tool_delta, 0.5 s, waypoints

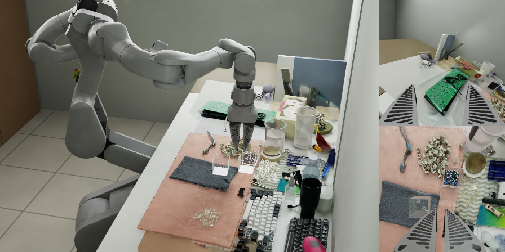R 183 957 1615, 0 100 0, 99 0 -15, 17. L 10 906 2140, 92 39 8, 21 -32 -92, 119. Base. Camera 1071, 0 48 88, 100 0 0

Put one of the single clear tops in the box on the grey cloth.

R500500500500500500501 L500500500500500500499 B523501508
